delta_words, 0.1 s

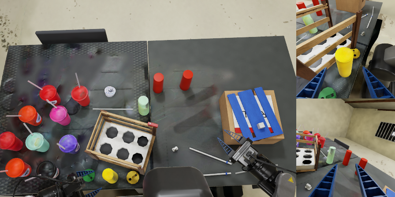R 309 1056 269, -73 0 68, 65 -30 70, 39. L -233 1146 95, 76 50 42, 48 0 -88, 75. Camera 1308, -1 92 38, 100 1 0

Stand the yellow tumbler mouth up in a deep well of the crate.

R left 64 up 19 near 7 tipaway 7 ccw 9 tipright 1 open 1 L right 0 open 2
